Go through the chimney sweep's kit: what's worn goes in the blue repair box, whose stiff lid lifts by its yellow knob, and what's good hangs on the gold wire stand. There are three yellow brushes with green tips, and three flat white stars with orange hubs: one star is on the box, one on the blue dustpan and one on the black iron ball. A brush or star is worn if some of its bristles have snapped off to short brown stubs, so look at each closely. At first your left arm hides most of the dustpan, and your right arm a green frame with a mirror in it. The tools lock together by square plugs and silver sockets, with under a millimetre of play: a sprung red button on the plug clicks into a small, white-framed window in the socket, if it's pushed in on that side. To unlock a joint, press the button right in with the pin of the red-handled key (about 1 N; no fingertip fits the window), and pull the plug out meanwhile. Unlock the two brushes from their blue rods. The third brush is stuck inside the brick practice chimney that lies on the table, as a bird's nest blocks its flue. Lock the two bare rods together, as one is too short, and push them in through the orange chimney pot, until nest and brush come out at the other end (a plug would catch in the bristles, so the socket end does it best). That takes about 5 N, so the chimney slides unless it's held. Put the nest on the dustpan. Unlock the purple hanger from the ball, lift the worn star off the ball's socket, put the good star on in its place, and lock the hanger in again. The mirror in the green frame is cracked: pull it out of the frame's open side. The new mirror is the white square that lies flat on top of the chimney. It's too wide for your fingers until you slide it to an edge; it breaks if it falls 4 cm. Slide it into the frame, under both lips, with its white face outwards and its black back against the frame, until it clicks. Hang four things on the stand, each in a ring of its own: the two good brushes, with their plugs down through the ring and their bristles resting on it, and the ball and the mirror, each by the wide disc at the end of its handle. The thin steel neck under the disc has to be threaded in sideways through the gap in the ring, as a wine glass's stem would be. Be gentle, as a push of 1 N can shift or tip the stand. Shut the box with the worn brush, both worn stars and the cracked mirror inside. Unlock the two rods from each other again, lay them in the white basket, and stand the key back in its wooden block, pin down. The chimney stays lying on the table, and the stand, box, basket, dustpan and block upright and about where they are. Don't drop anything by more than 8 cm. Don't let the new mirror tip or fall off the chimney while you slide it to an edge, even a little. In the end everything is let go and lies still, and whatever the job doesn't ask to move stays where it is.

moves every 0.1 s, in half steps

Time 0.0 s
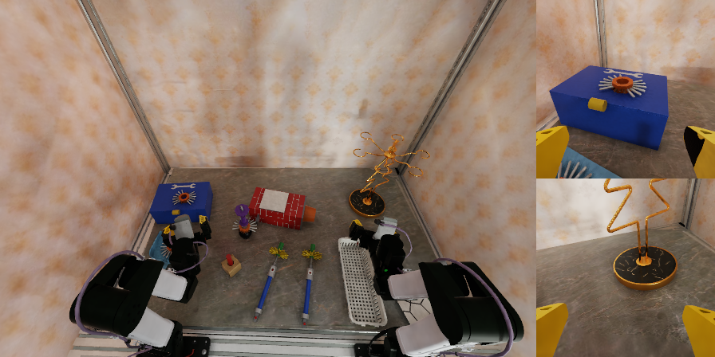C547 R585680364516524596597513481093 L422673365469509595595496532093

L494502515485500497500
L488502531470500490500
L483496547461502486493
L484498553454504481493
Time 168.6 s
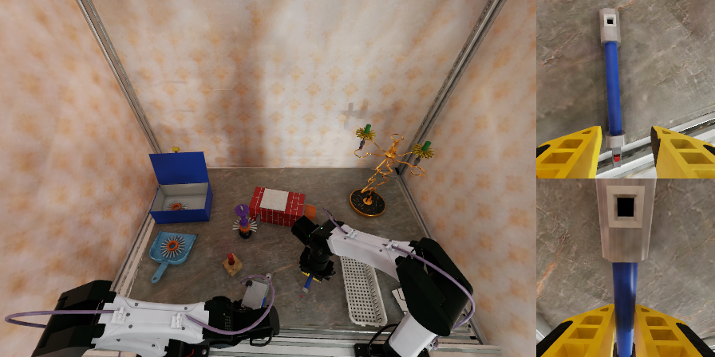C547 R530695326494600496585503447014 L488693298529586541594483470040

R522494565498550499490
R519494559498546499490
R516494549498540499490
R509494531497528498490
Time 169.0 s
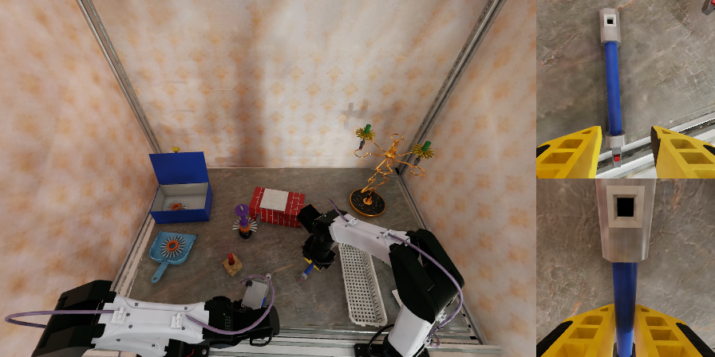C547 R532695335493600498572503431014 L488693298529586541594483470040

R508494526497524498490
R508494523496522499490
R512494524496522499490
R513494522497520498490
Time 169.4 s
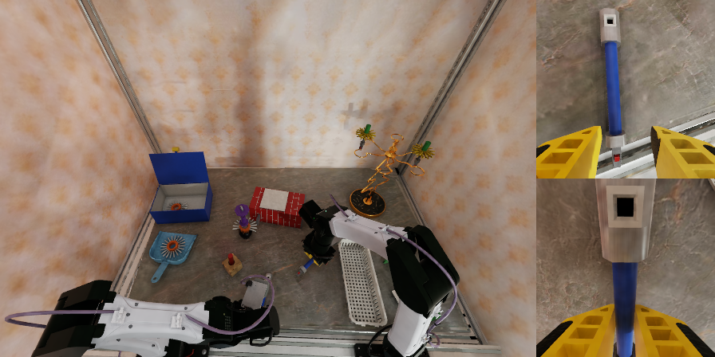C547 R533695339493600499566504425013 L488693298529586541594483470040

R511494518497518498490
R508496516497518498490
R510496517496518499490
R509496514496516499490
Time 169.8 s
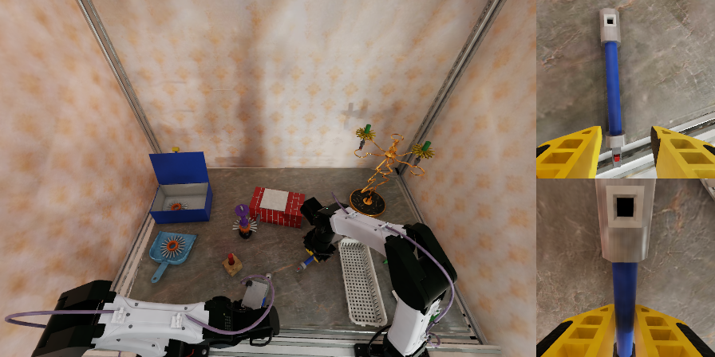C547 R534696342493600499561504421013 L488693298529586541594483470040

R507494510497512498490
R505494504497508498490
R503494502497508498490
R504496501496506499490
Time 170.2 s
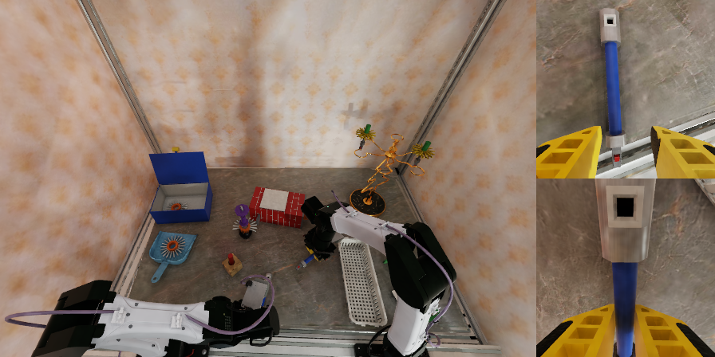C547 R534695343493600499559504420013 L488693298529586541594483470040

R504496501496506499490
R503496500497504498490
R503498500
hold
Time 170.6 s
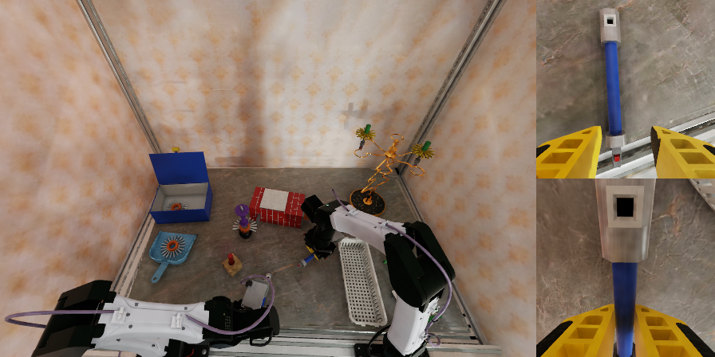C547 R535695343493600498558503418014 L488693298529586541594483470040

hold
hold
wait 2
L497518510500498507500
L499532519498496513500
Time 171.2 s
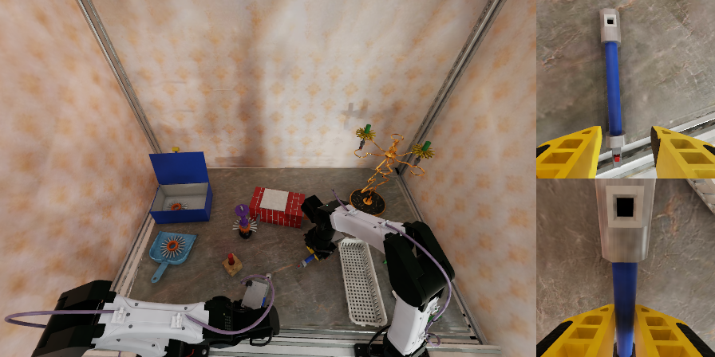C547 R535695343494600498558502418014 L488694299528586542594484470040

L498544523499494519500
L502544521499496519500
L513526517499500509500
L521516515499500504500
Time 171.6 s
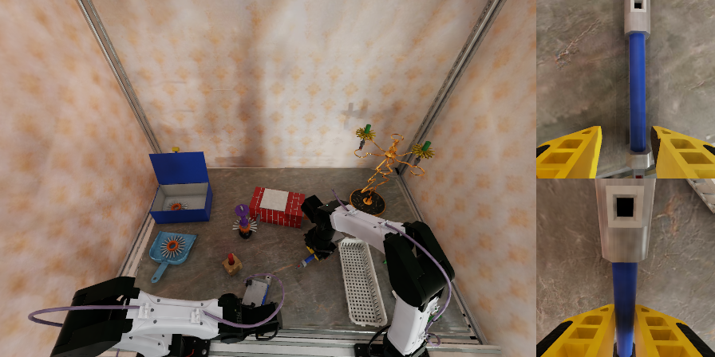C547 R535695343494600498558502418014 L484701301516590541596494474040

L527512514499500502500
L526516512499502504500
L523516512499500504500
L522516511499500504500
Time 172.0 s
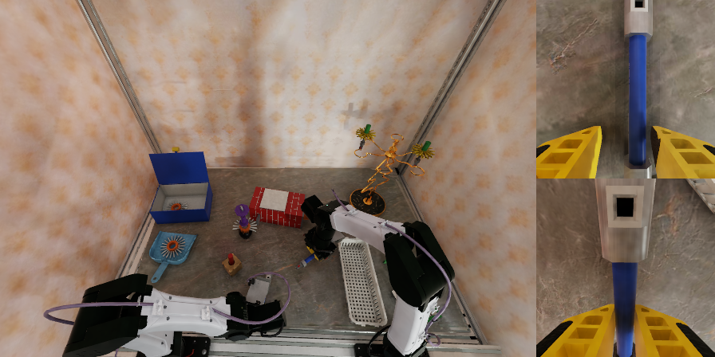C547 R535695343494600498558502418014 L485703302512590541597498475040

L522516514498500503500
L519514511
L519510509
L519506504
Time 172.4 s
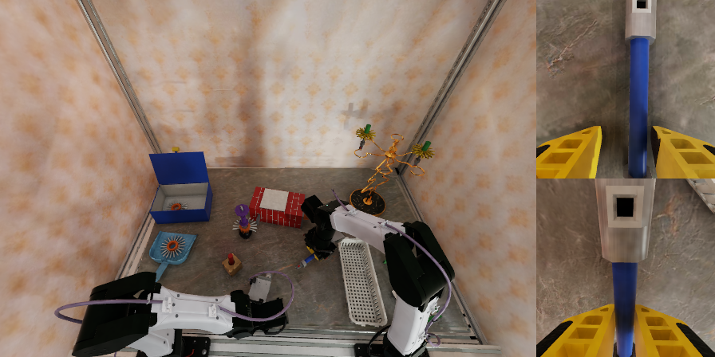C547 R535695343494600498558502418014 L485704303510591541597500476040

L519504504
L518506503
L518506503
L515504503
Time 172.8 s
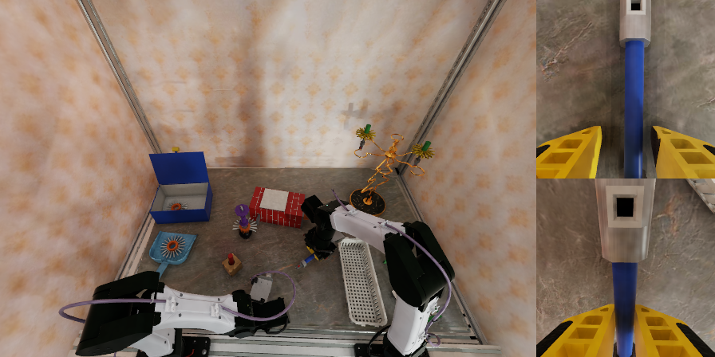C547 R535695343494600498558502418014 L487705304511591541597500476040

L512502501
L507500500
L502502497
hold
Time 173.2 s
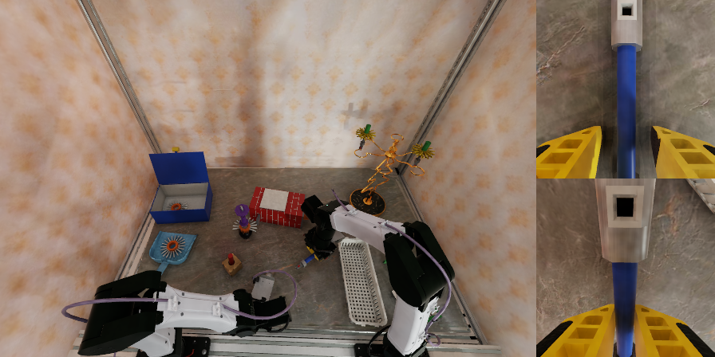C547 R535695343494600498558502418014 L488705304512591541597499475040

hold
hold
hold
L498502499502500501467
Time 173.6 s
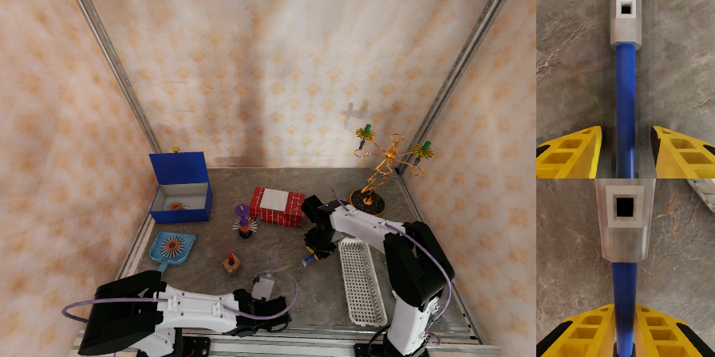C547 R535695343494600498558502418014 L488705304512591540597498475032

L497502500502500501467
L497500500502500501483
L498500499502500501494
L498500499502500501494
L497500500502500501494
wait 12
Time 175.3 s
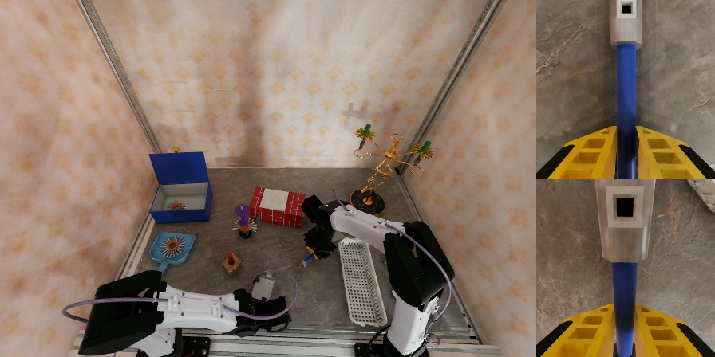C547 R535695343494600498558502418014 L488705304512591540597499475014

R495508496498498499490 L499484504500510500490
R489516492494496498490 L504470508500520500490
R490514493 L506470505500520500490
R487518491494496498490 L510472507500532497490
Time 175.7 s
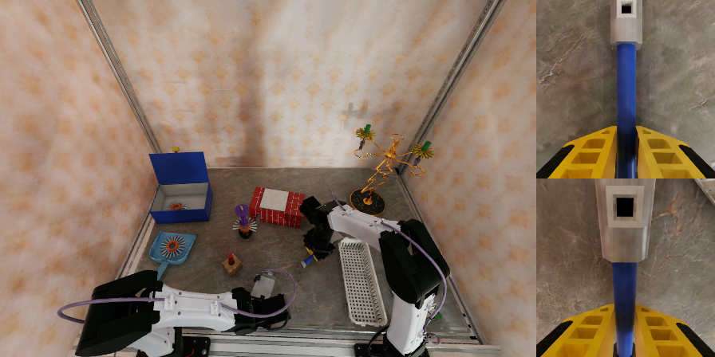C547 R534697342495600496558499419014 L488703305513590541595501469014

R485518487494494498490 L514478505497544498490
R483520485494494498490 L515482506495550496490
R483520485492494497490 L516488502495552494490
R485518487494494498490 L521490498494550491490
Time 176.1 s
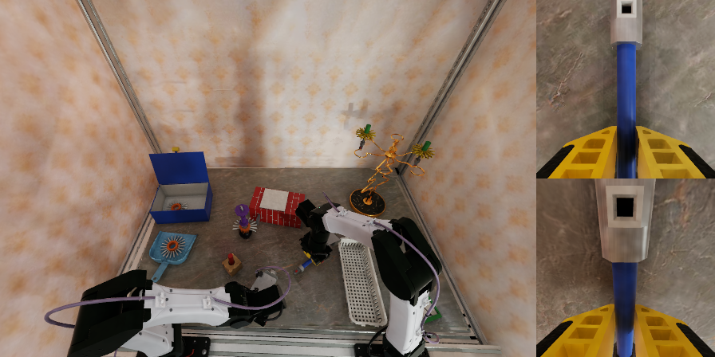C547 R532700341497600492560496420014 L486702308516591538588505452014

R489510492 L527488500494554488490
R493504492 L533486502495560486490
R496502495 L536486504495564486490
R496502495 L538484503496568485490
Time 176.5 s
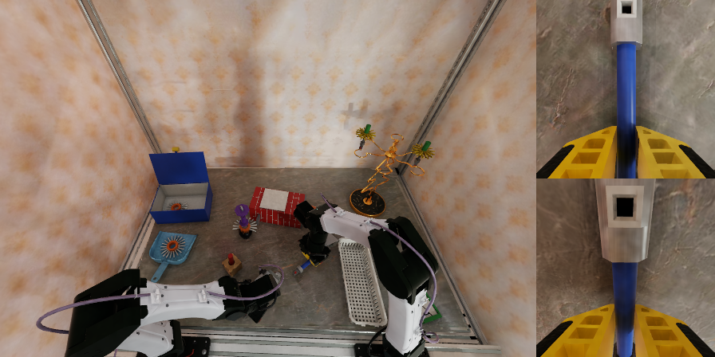C547 R532701340497600491561495421014 L486703310522592531575505434014

R496500495 L537482497495554484490
R496500495 L536482492496538482490
R498500496 L534480488496526482490
L531480488497518483490
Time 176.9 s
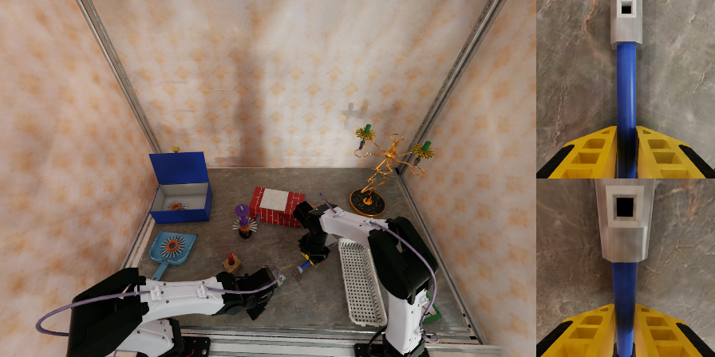C547 R531701340497600491561495421014 L487703311526593527564505423014

L527482490497512483490
L527482490497510483490
L523484492496508485490
L518488496497506488490
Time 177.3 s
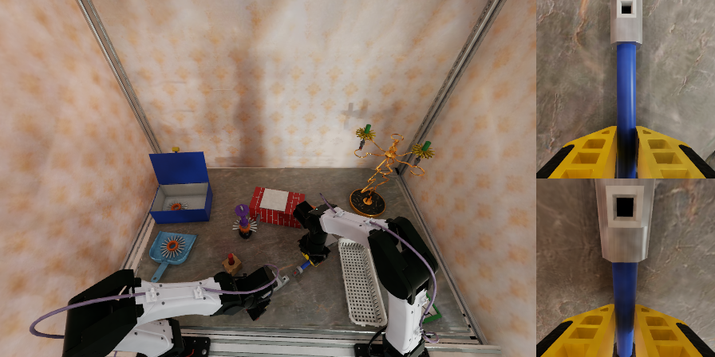C547 R531701340497600491561495421014 L490701310532591525561501421014

L510494497498502493490
L503498500
hold
hold
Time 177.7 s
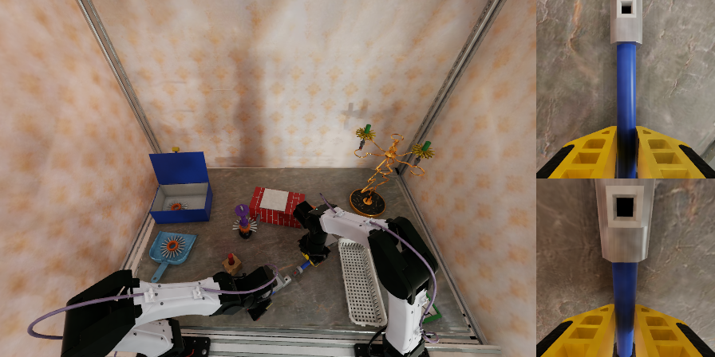C547 R531701340497600491561495421014 L491701309534591524560499420014

hold
R496500495
R491498491
R493498492
R490496490
R490494490
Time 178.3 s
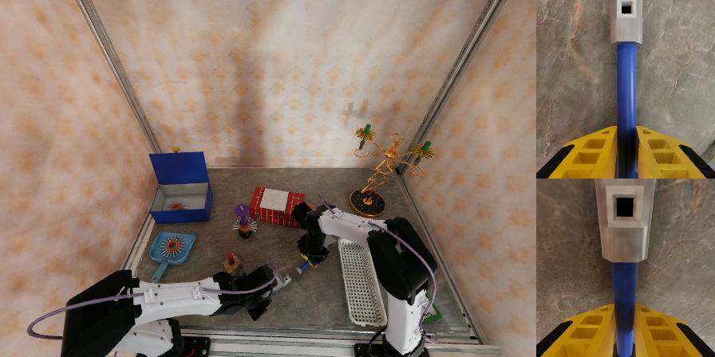C547 R530701339498600491563495422014 L491701310534591524560499420014

R491494491
R495494494
R499494494
R500494497
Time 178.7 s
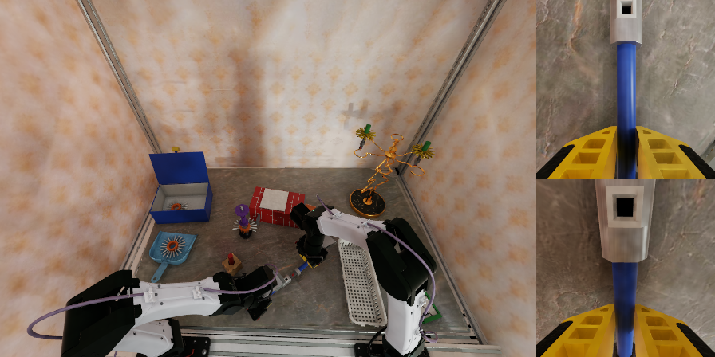C547 R529701338498600491562495422014 L491701310534591524560499420014

R501496496
R501496496
R500496497
R501496496
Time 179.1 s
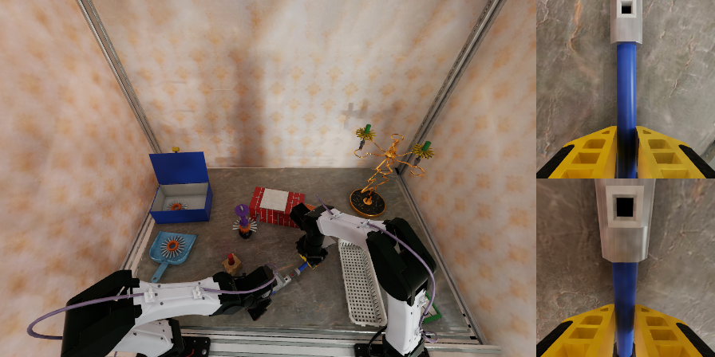C547 R529701338498600491561494421014 L491701310534591524560498420014

R501496498
R501496498
R502496497
R501496498
R501496498
R501496498
R501496498
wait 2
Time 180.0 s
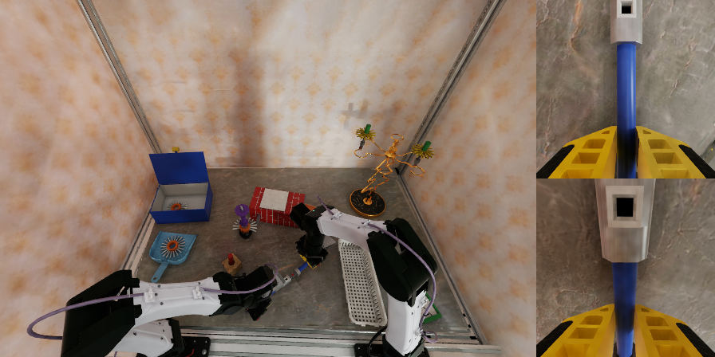C547 R529700338498600491561495421014 L491701310534591524560498420014

hold
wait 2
R496502495
R491502491
R491502491
